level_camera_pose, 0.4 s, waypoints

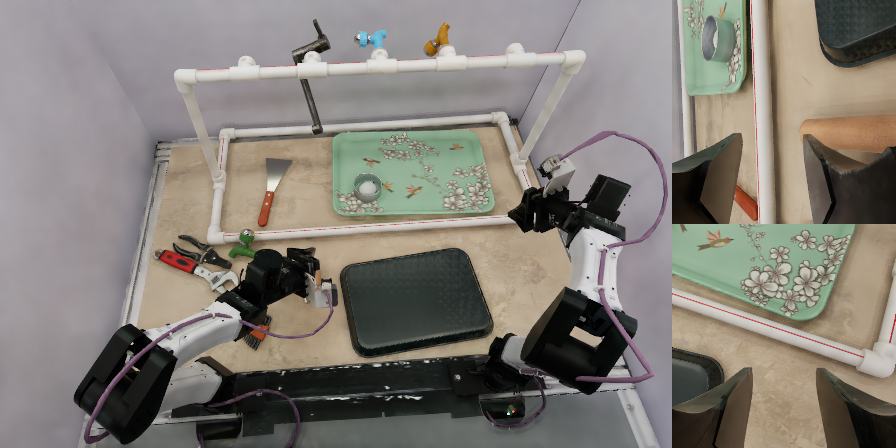R 411 793 511, -35 51 79, 92 1 40, 46. L -71 870 421, 70 44 56, 2 77 -64, 45. Camera 971, -2 86 51, 100 2 0
R603698378465551579592501540046 L482718355570544556502577436045

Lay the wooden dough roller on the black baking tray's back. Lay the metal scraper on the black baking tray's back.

R574703372446557563575498566046 L471716374547557568546550426046
